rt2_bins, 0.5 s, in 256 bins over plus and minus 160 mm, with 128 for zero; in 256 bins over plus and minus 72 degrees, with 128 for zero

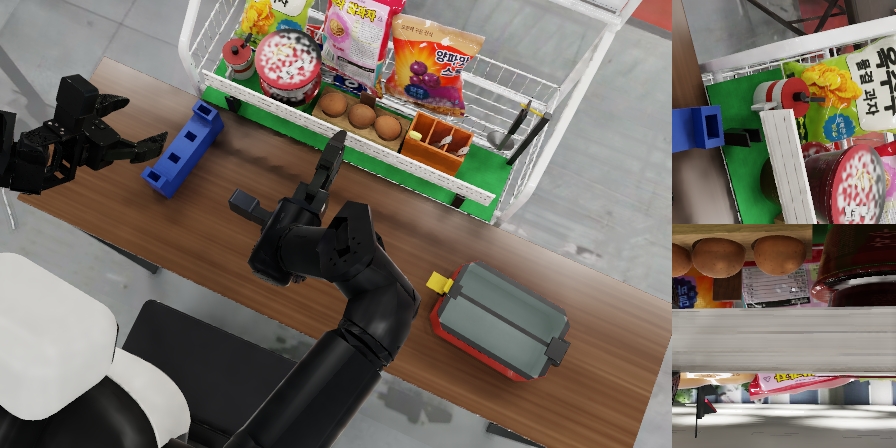R 568 -129 161, 99 -3 -12, 12 0 99, 41. L 465 189 203, 72 -20 -67, -27 -96 -1, 92. Camera 175 -279 1249, 22 9 -97, 39 -92 0

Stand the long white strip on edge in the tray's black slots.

0 132 130 111 129 120 128 200 128 128 128 128 128 128 0
